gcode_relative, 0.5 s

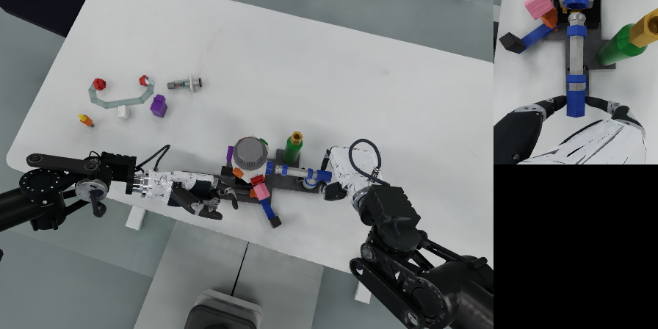R 444 -90 94, -7 32 -94, 98 22 0, 20, tips -1 106 196, -2 159 204, -11 117 143, -31 122 144, -48 129 144. L 308 57 135, -17 -92 36, 67 -38 -64, 38, tips 26 98 198, 28 165 207, 31 119 145, 50 121 142, 66 128 140. Camera 241 -21 760, 25 12 -96, 36 -93 -2

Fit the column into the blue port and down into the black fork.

T1 G91 G1 X-0.9 Y6.8 Z-0.3 A0.9 B0.0 C-0.1 S0.0
T2 G91 G1 X0.0 Y0.0 Z0.0 A0.0 B0.0 C0.0 S44.1
